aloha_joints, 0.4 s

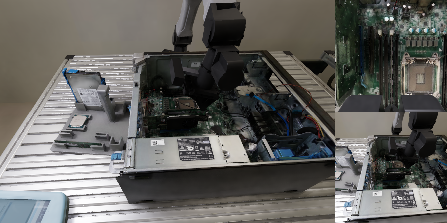R joints 31 120 95 -66 16 95, 341 205 60, 12 -24 -96, -89 -45 0, 1. Camera 747 245 451, -64 -26 -73, -39 92 2
[0.550, 2.095, 1.653, -1.150, 0.273, 1.651, 0.02]

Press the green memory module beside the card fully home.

[0.552, 2.117, 1.675, -1.168, 0.279, 1.653, 0.16]
